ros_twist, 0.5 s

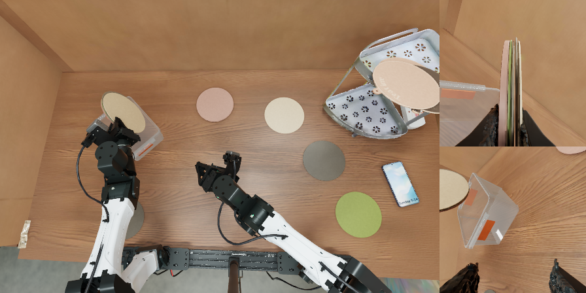R 295 85 188, 63 61 -49, 2 -64 -77, 51. L 418 361 261, 90 37 -24, 44 -79 43, 14. Camera 152 -10 945, 27 7 -96, 3 -100 -6

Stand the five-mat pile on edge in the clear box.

right_twist: {linear: {x: 0.000, y: 0.000, z: 0.000}, angular: {x: 0.00, y: 0.00, z: 0.00}}
right_gripper: {position: 0.051}
left_twist: {linear: {x: 0.041, y: -0.039, z: -0.033}, angular: {x: 0.61, y: 0.20, z: 0.21}}
left_gripper: {position: 0.000}
